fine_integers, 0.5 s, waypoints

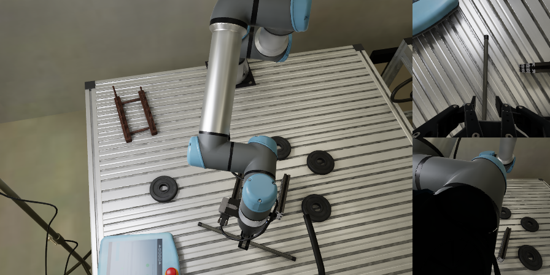R 676 -125 56, 0 -1 -100, -84 55 -1, 44. Camera 997 -316 1126, -53 12 -84, 22 98 0
67612,-12513,5636,14914,-27636,169,4381

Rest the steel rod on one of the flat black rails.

67620,-12553,1315,14706,-27681,-12,4440
